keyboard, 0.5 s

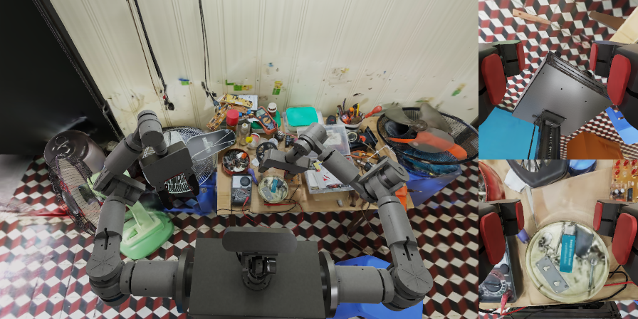R 165 1266 701, -11 95 31, 97 17 -18, 106. L -255 1160 518, 9 98 -16, 88 0 48, 106. Camera 1333, -1 85 52, 100 1 0

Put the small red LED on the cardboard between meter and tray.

R> a6 r1 w3 q5
